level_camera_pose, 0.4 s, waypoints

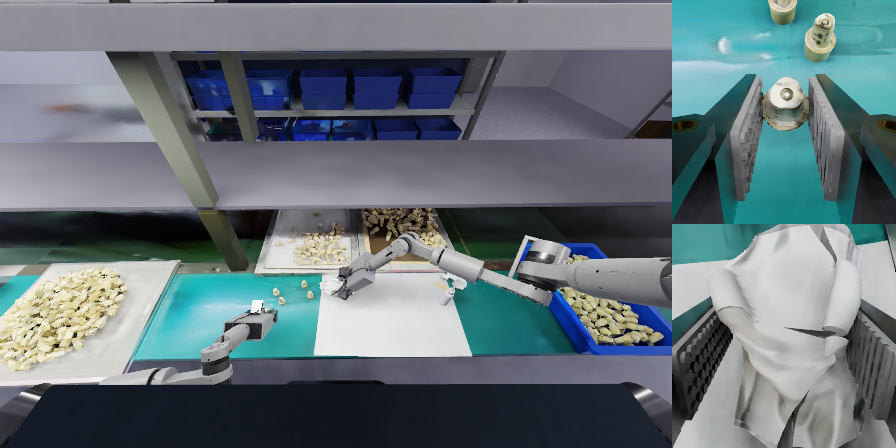R 3 770 407, -52 85 8, 16 0 99, 50. L -223 740 304, 1 82 57, 100 0 -2, 21. Base. Camera 818, 0 73 69, 100 0 0
R501692352448585508516500599050 L444685326501582557600500498021 B500500500

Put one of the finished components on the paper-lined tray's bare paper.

R508683337451587504509500600046 L445685366501583556600500498016
